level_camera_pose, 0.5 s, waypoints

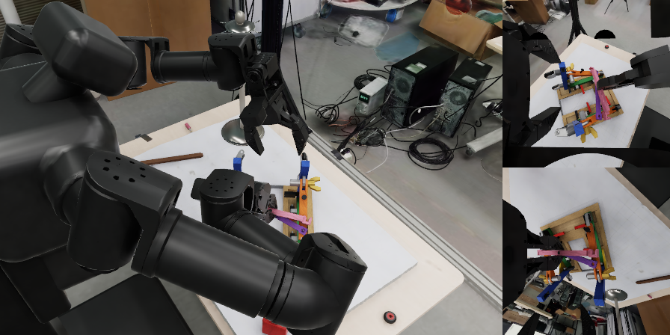R 48 848 720, 30 83 47, 24 -54 80, 14. L 82 782 843, 30 94 -16, -86 34 37, 108. Camera 977, 0 70 72, 100 0 0
R512712430530583547524446580014 L521695461530594484414534537108

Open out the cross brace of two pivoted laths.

R512712429528584547524447581000
